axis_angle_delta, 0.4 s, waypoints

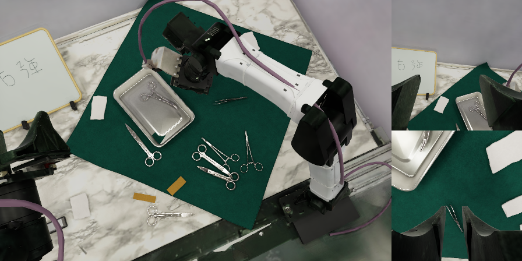R 412 -125 92, 18 21 -96, 83 -55 4, 25. L 358 222 372, 99 -8 12, -10 -97 24, 88. Camera 155 -2 774, 21 -9 -97, -40 -91 0

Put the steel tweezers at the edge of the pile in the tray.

right position: -3.8 -7.6 -1.3; rotation: -0.25 0.26 0.93 17.9; gripper: 2.5
